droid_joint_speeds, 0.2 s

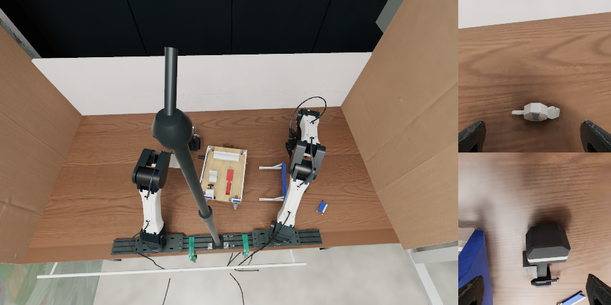R joints -19 129 113 -85 8 -19, 363 -403 96, -23 -8 -97, 2 -100 7, 75. L joints -14 123 61 36 -1 -1, 532 124 58, 87 -19 -45, -22 -98 0, 70. Camera -149 -35 1010, 51 -3 -86, -5 -100 0

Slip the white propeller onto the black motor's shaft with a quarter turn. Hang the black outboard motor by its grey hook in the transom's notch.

[-0.10, 0.09, -0.01, -0.04, 0.01, -0.13, 0.22, 0.00, -0.01, -0.02, 0.01, 0.00, 0.00, 0.27]
